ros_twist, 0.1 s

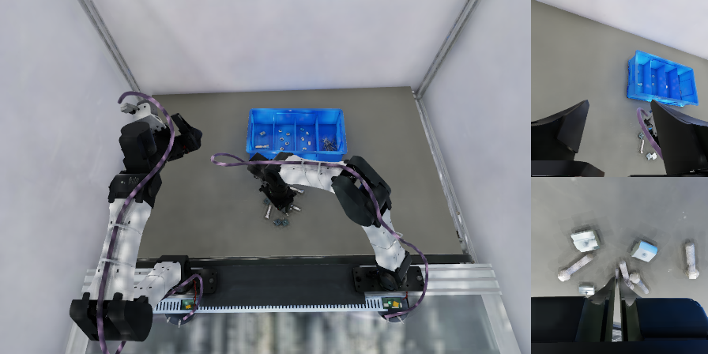R 233 -5 15, 6 2 -100, 59 -81 2, 5. L 332 267 300, 92 -14 -37, 2 -92 39, 84. Camera -149 21 952, 47 3 -88, -1 -100 -4

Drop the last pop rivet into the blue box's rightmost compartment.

right_twist: {linear: {x: 0.047, y: -0.071, z: 0.147}, angular: {x: 0.09, y: -0.07, z: -0.12}}
right_gripper: {position: 0.000}
left_twist: {linear: {x: 0.000, y: 0.000, z: 0.000}, angular: {x: 0.00, y: 0.00, z: 0.00}}
left_gripper: {position: 0.084}
